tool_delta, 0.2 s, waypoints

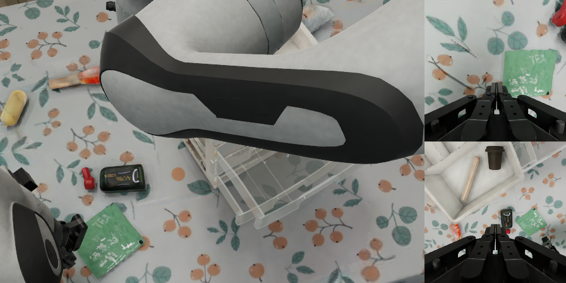R -70 604 346, -10 99 3, -1 3 -100, 2. L -226 815 166, 11 99 -3, 77 -7 63, 1. Camera 876, 0 91 41, 100 0 0

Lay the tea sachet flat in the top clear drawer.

R487507516501495493499 L500500500500500500499
